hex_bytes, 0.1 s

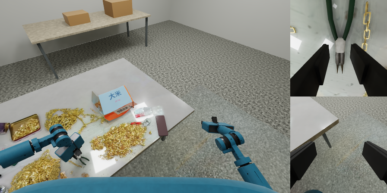R 424 769 521, 2 68 73, 100 3 -5, 72. L -422 880 355, 0 100 0, -47 0 -89, 31. Base. Camera 914, 0 71 71, 100 -1 0

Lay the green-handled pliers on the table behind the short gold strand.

8008008008008008000007E480B81E8008008008F2800800800
